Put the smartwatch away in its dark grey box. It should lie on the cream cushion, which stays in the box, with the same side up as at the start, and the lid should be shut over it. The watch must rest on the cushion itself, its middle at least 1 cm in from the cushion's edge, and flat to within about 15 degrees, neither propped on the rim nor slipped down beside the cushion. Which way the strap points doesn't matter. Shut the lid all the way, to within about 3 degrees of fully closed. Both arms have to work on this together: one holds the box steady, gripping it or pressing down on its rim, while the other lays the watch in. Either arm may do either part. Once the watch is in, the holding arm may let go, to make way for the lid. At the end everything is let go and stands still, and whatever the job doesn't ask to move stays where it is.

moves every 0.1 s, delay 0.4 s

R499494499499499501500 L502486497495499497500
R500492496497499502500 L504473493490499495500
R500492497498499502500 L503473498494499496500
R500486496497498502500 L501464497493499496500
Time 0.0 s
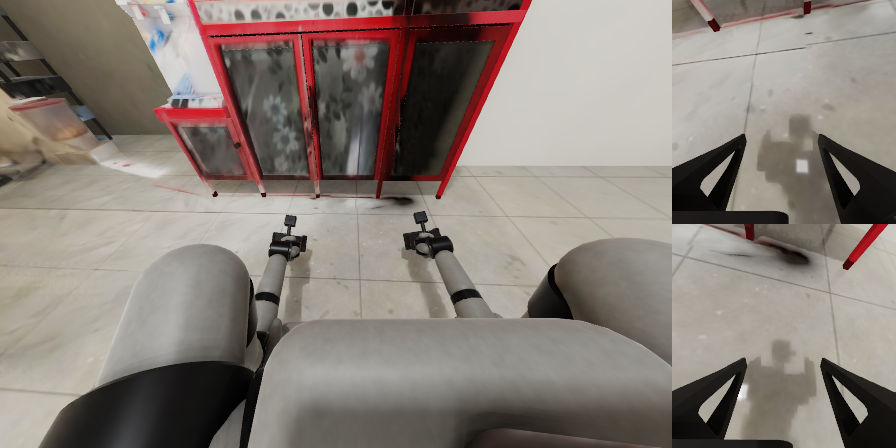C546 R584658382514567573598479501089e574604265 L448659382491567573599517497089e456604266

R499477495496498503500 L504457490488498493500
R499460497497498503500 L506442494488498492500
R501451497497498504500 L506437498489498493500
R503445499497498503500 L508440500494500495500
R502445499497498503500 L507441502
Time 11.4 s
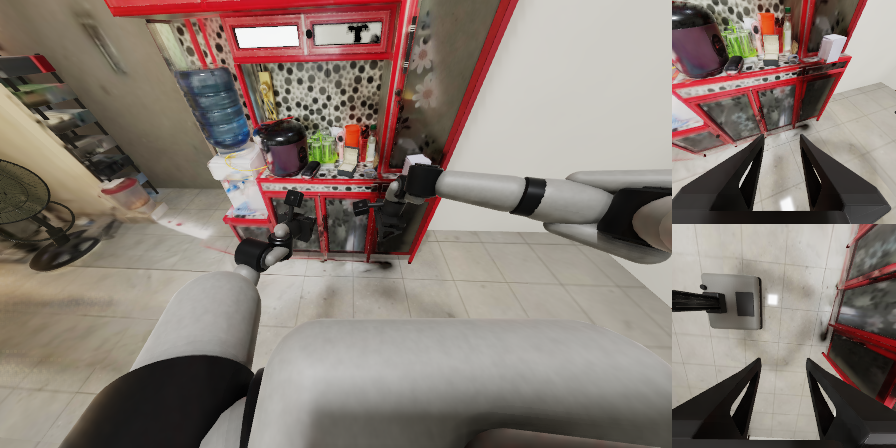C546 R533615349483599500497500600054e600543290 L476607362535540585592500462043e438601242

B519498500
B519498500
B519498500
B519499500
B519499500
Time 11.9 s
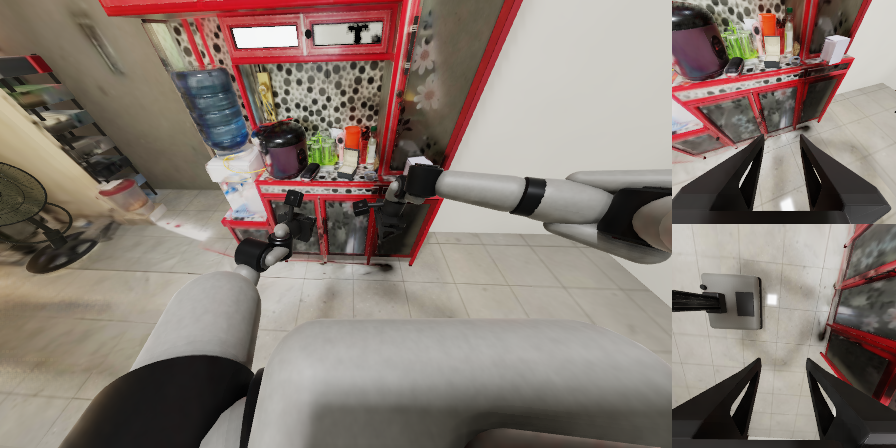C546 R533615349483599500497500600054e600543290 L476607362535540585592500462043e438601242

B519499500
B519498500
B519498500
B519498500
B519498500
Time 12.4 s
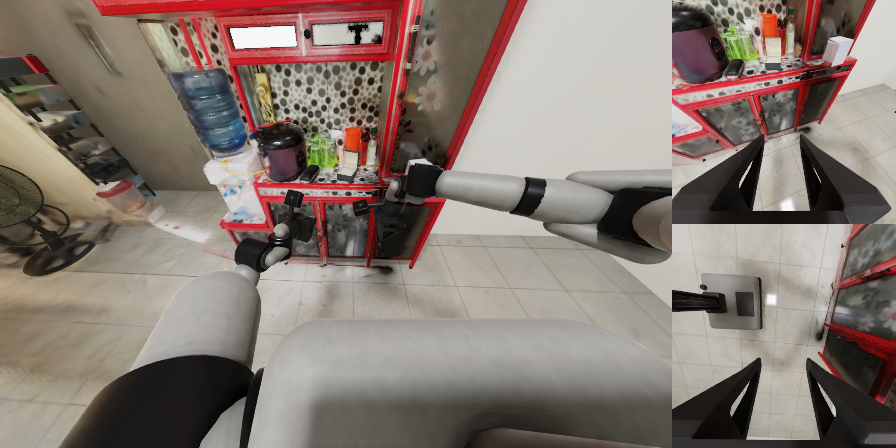C546 R533615349483599500497500600054e600543290 L476607362535540585592500462043e438601242

B519498500
B519498500
B519499500
B519499500
B519499500
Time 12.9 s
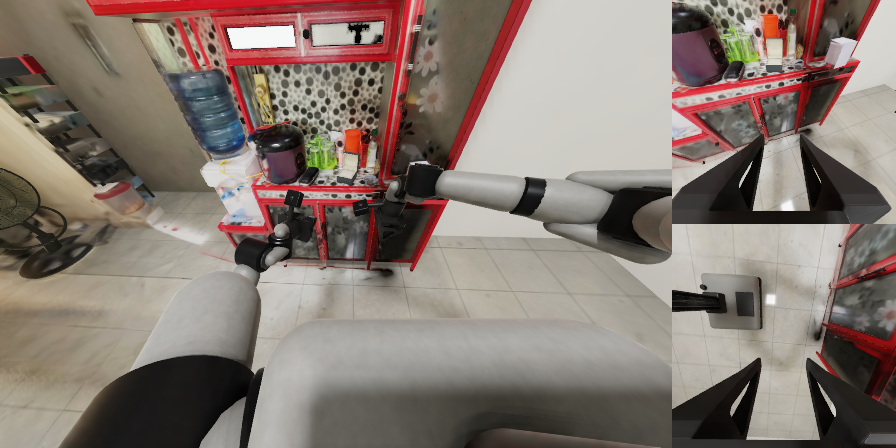C546 R533615349483599500497500600054e600543290 L476607362535540585592500462043e438601242

B519498500
B519498500
B519498500
B519498500
B519499500
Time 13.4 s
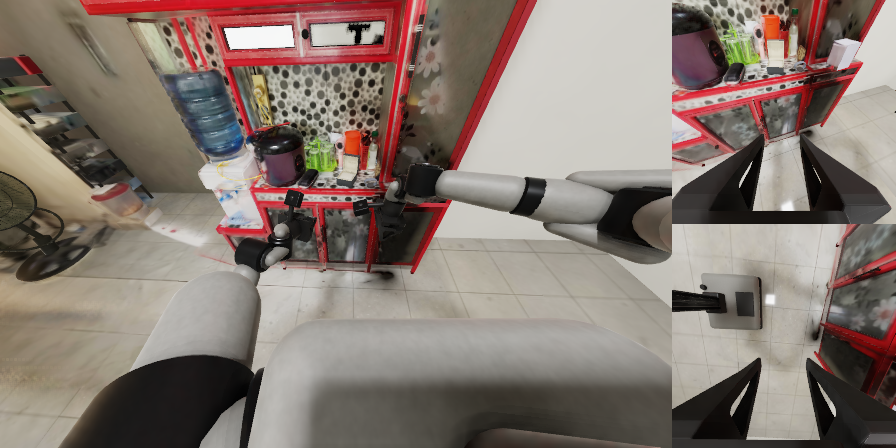C546 R533615349483599500497500600054e600543290 L476607362535540585592500462043e438601242

B519499500
B519499500
B520498500
B520498500
B519498500
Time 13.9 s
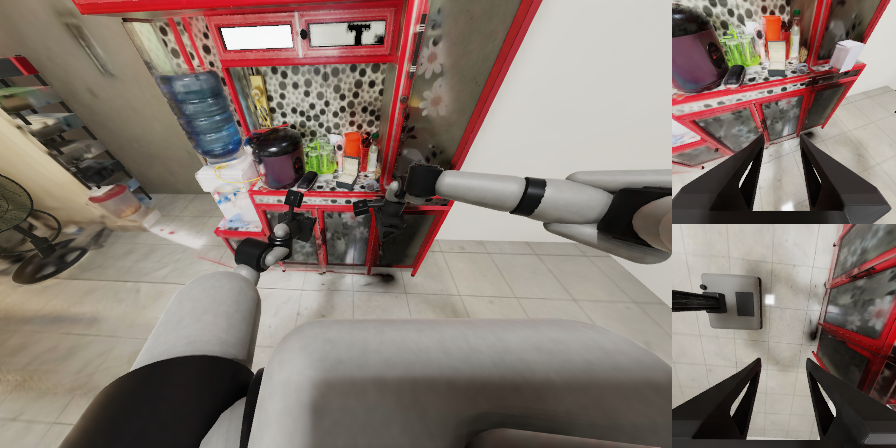C546 R533615349483599500497500600054e600543290 L476607362535540585592500462043e438601242

B519498500
B519498500
B519498501
B519499500
B519499500
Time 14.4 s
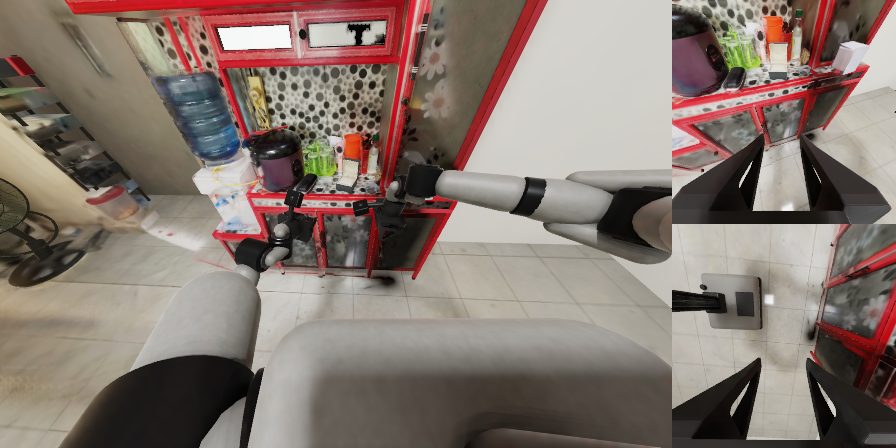C546 R533615349483599500497500600054e600543290 L476607362535540585592500462043e438601242

B519499500
B519498500
B519498500
B519498500
B519498500
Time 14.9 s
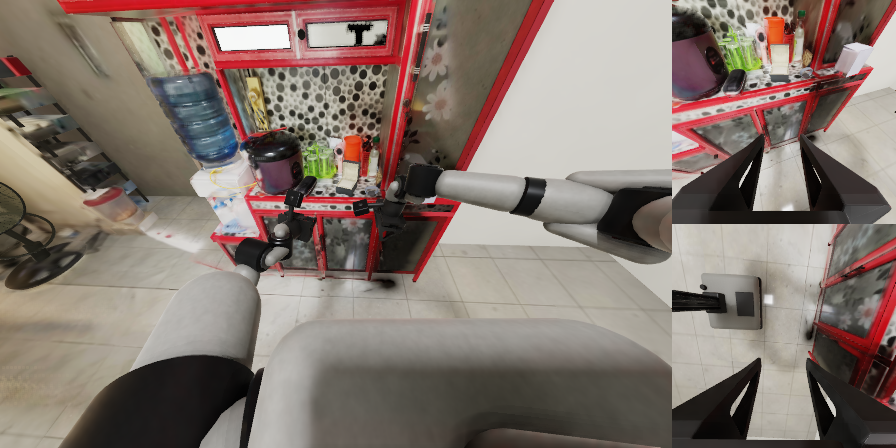C546 R533615349483599500497500600054e600543290 L476607362535540585592500462043e438601242

B519499500
B519499500
B519499500
B519498500
B519498500
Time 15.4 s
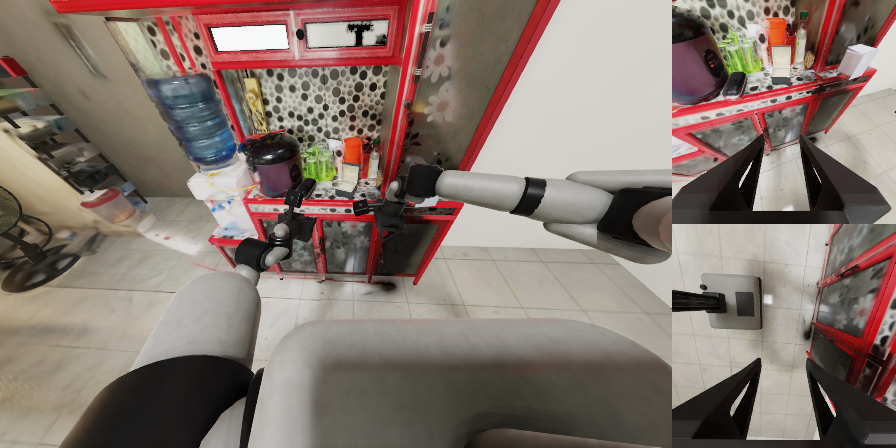C546 R533615349483599500497500600054e600543290 L476607362535540585592500462043e438601242

B519498500
B519498500
B519498500
B519498500
B519499500
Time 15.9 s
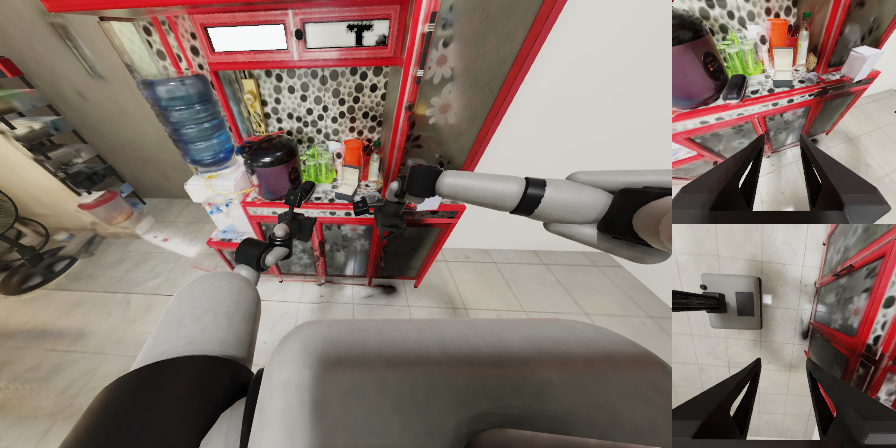C546 R533615349483599500497500600054e600543290 L476607362535540585592500462043e438601242

B519499500
B520499500
B519498500
B519498500
B519498500
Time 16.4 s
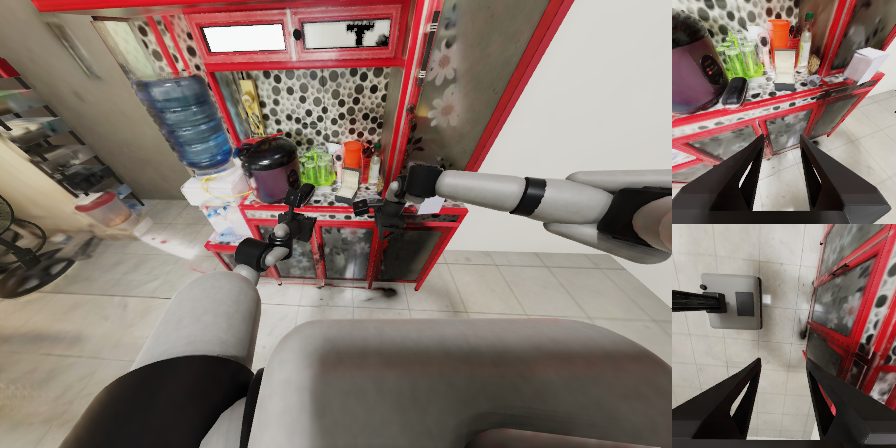C546 R533615349483599500497500600054e600543290 L476607362535540585592500462043e438601242

B519498500
B519499500
B519499500
B519499500
B519498500
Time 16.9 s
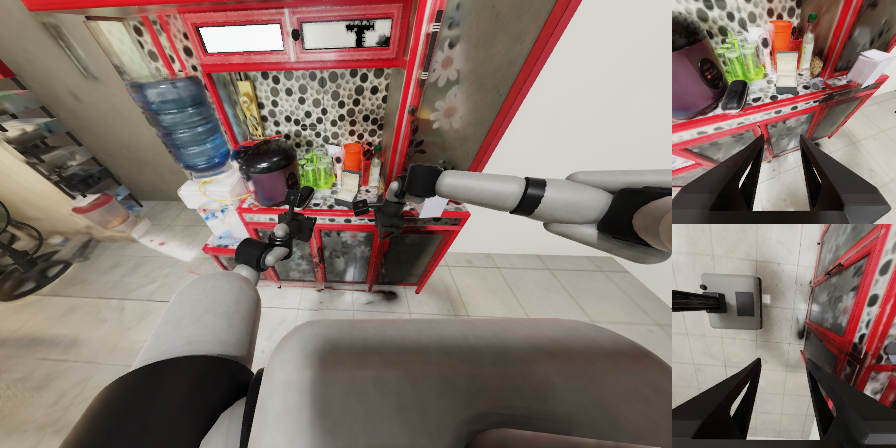C546 R533615349483599500497500600054e600543290 L476607362535540585592500462043e438601242

B519498500
B519498500
B519498500
B519499500
B520499500
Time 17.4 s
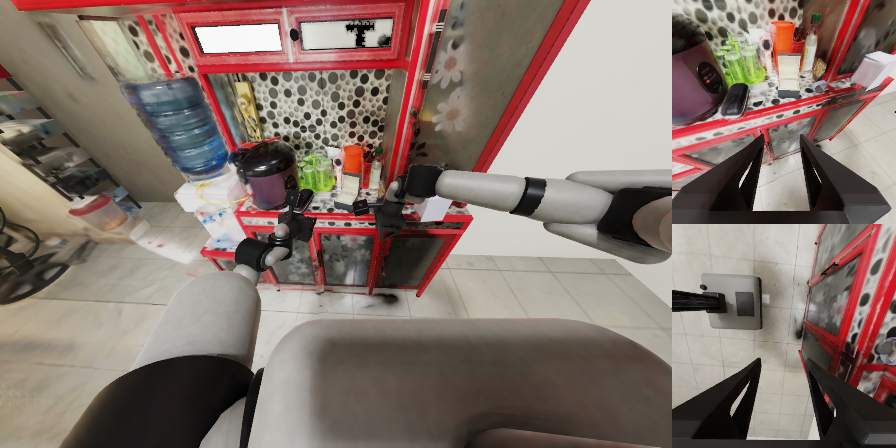C546 R533615349483599500497500600054e600543290 L476607362535540585592500462043e438601242

B519499500
B519498500
B519498500
B519498500
B519498500
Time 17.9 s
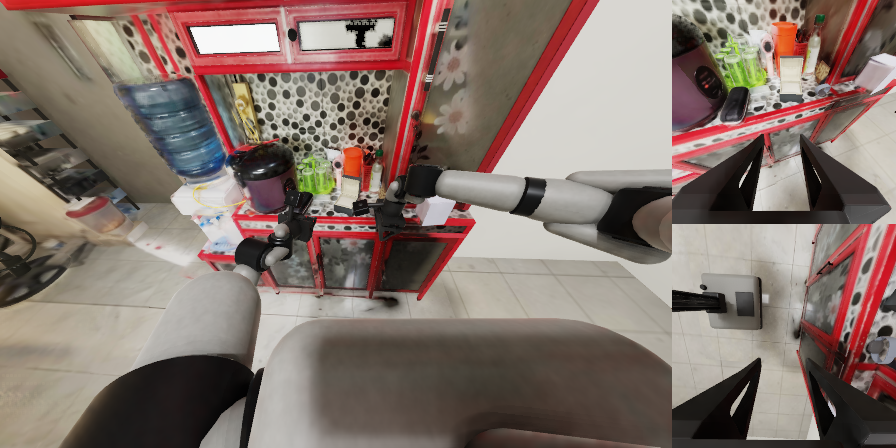C546 R533615349483599500497500600054e600543290 L476607362535540585592500462043e438601241

B519498500
B519498500
B519499500
B519499500
B519499500
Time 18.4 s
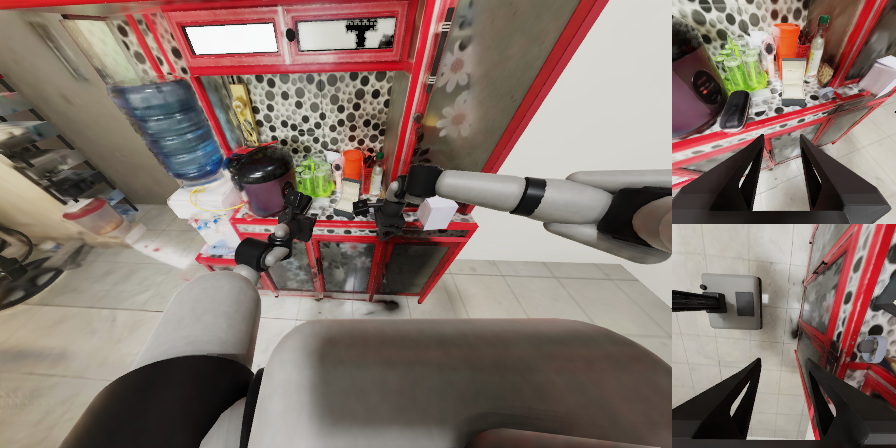C546 R533615349483599500497500600054e600543290 L476607362535540585592500462044e438601242

B519498500
B519498500
B519498500
B519498500
B519499500
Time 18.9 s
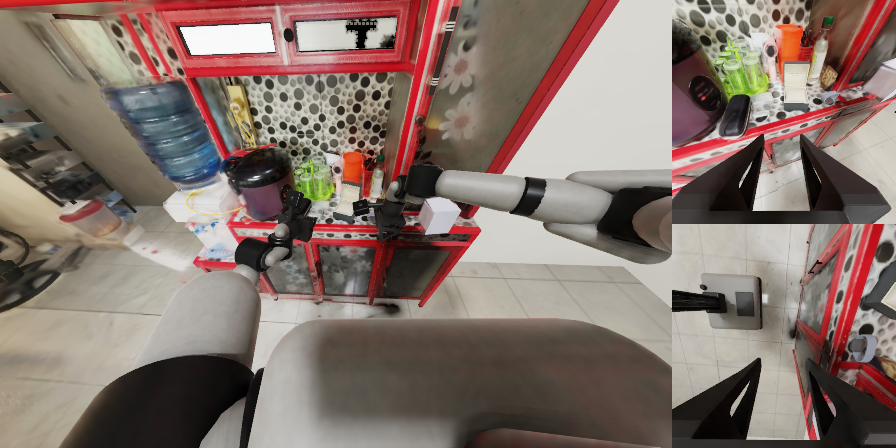C546 R533615349483599500497500600054e600543290 L476607362535540585592500462044e438601242

B520499500
B520499500
B520498500
B519498500
B519498500
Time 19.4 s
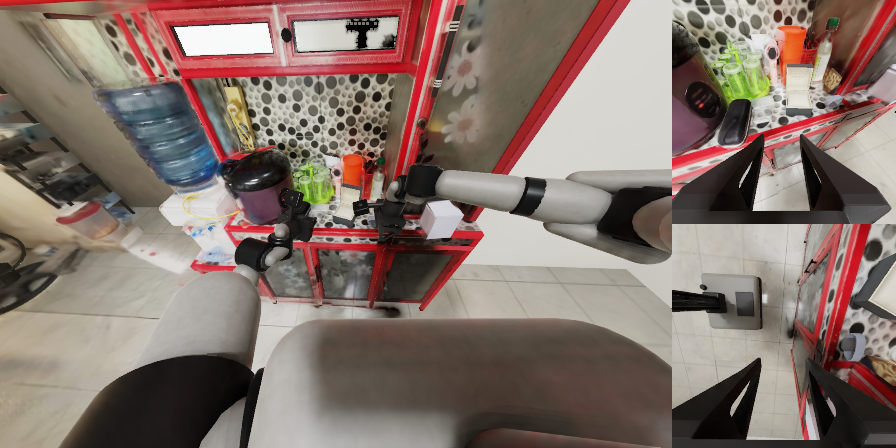C546 R533615349483599500497500600054e600543290 L476607362535540585592500462044e438601242

B519498500
B519498500
B519498500
B519499500
B519499500
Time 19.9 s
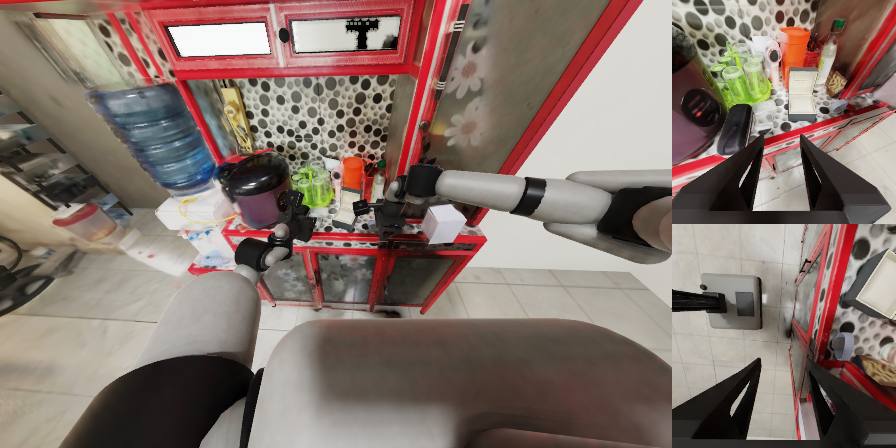C546 R533615349483599500497500600054e600543290 L476607362535540585592500462044e438601242

B519499501
B519498500
B519498500
B519498500
B519498500
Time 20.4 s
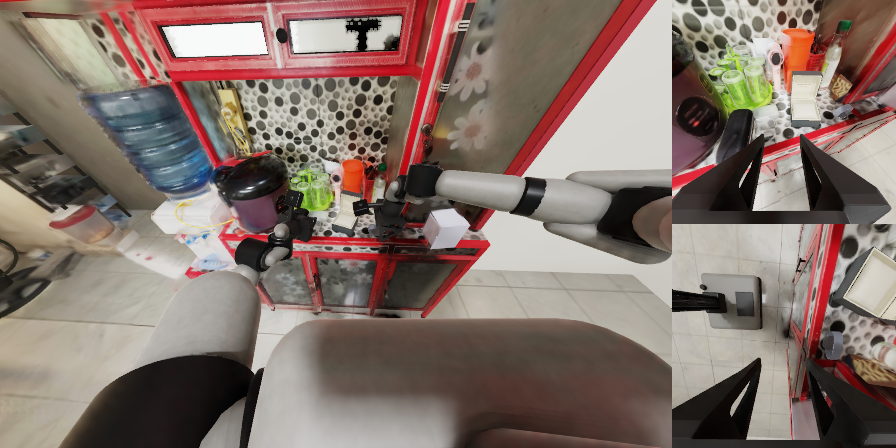C546 R533615349483599500497500600054e600543290 L476607362535540585592500462044e438601242

B519499500
B519499500
B519499500
B519498500
B514498500
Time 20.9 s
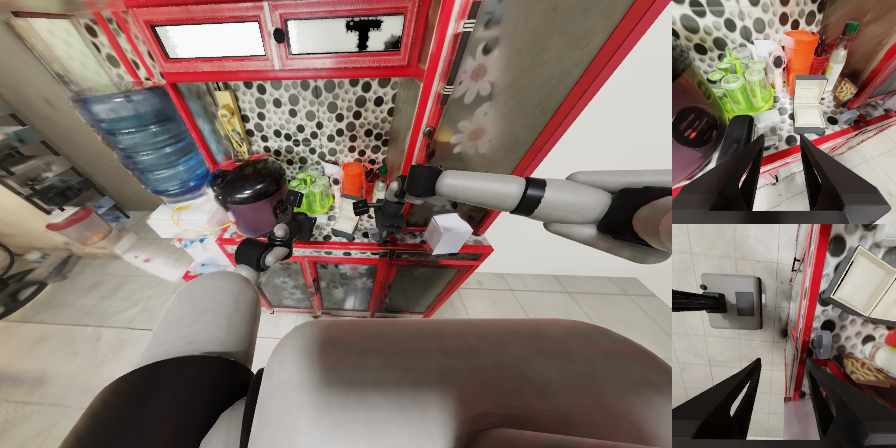C546 R533615349483599500497500600054e600543290 L476607362535540585592500462044e438601242

B509499500
hold
hold
hold
hold
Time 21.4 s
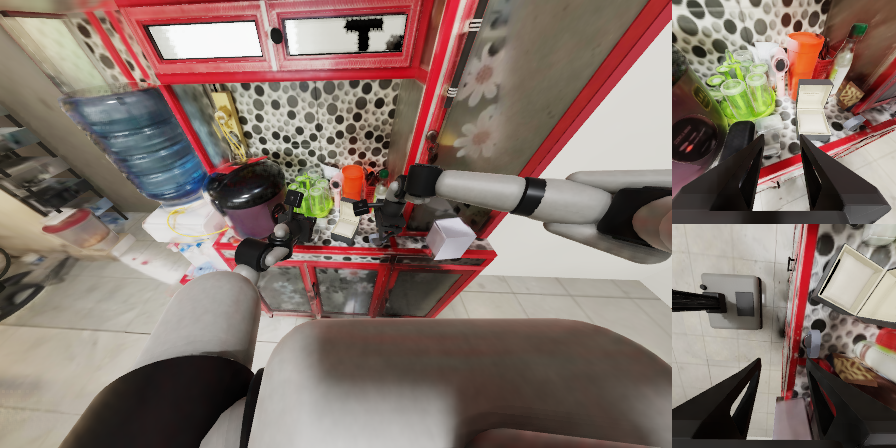C546 R533615349483599500497500600054e600543290 L476607362535540585592500462044e438601241

R502504505500500500496 L506505500
R503510510500500499500 L513512500
R505517514500499498500 L520520501501500500500
R503520515499498498500 L522523502502500500500
R502515511 L516517501
R501516511499499498500 L515515502
R502517514500498498500 L519516504503500500500e507502504
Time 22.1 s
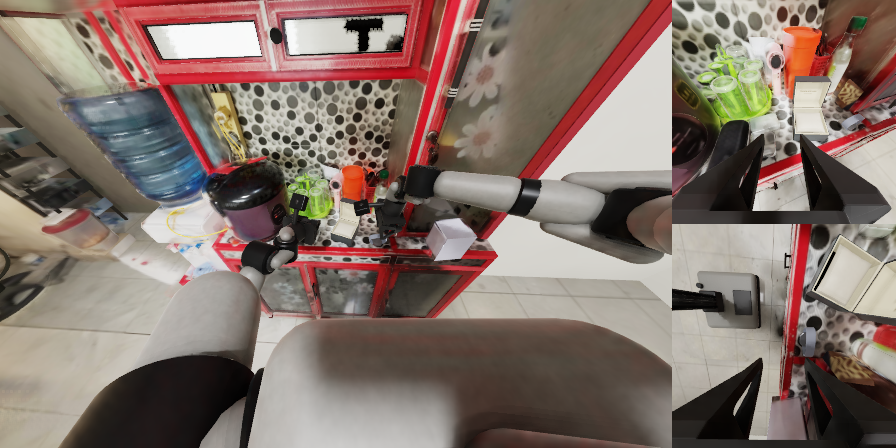C546 R534617352484599501498499600050e598544291 L480611362536540584592500461044e438601241

R503519514500499498500 L522520502
R501511505 L509509502
R499508504499499499500 L508503503
R500507506 L510505503
R500508507 L512509502
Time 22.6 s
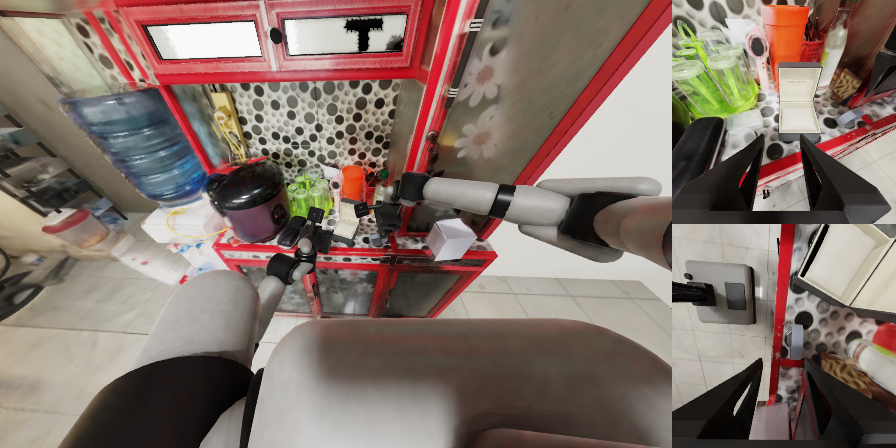C546 R537626360488599501496499600050e594548294 L491623362537539584592500460044e442603242

R501508504 L508506502
R500505504500499499500 L507502503502500499500
R500502503 L504500503e509504498
R499502503 L504502502e510504498
R500503503 L507503500
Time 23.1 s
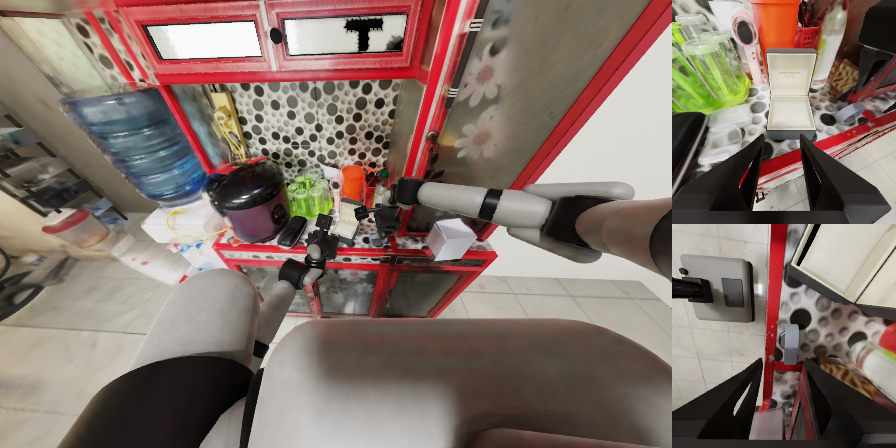C546 R538631363490600500495500600050e591550295 L496629362537539584592500460044e445604243

R501504503 L506506499
R500503503 L507504499
R500502503 L506502500
L503500500
L502499500
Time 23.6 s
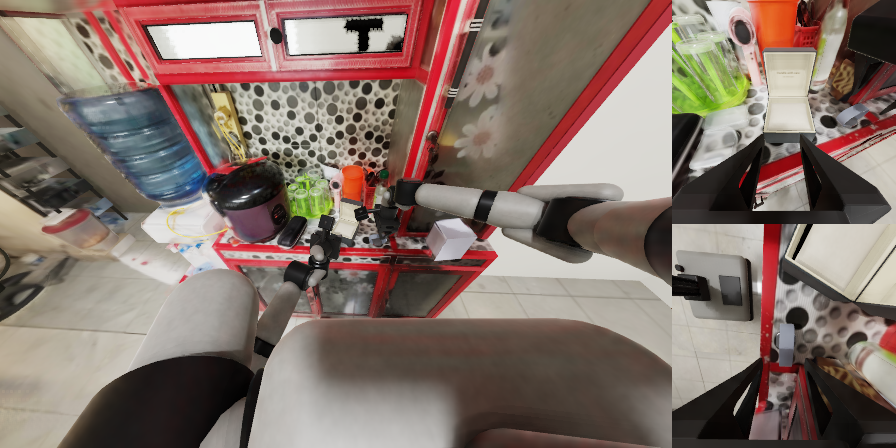C546 R538632364491600500494499600050e590551296 L497630363536537585592501461044e448606243

L501498500
L501498500
L501498500
L501498500
L501498500
L501498500
L501498500
L501498500
hold
R499509500 L505500507
R497518500 L509502515
R496525498 L508503517
R496526499 L505499516
R497518500 L503502509
